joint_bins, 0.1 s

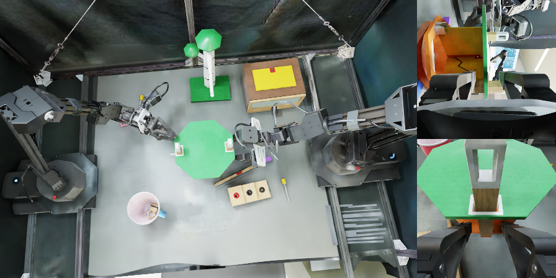R joints -13 -9 58 145 16 -153, 44 -92 102, 1 81 -59, 100 -1 0, 41. L joints 45 20 46 -107 83 68, 90 82 148, -47 -88 2, -1 3 100, 31. Camera -184 -12 1019, 28 -1 -96, -9 -100 -1

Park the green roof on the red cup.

128 129 128 129 129 127 176 127 128 128 127 128 128 130
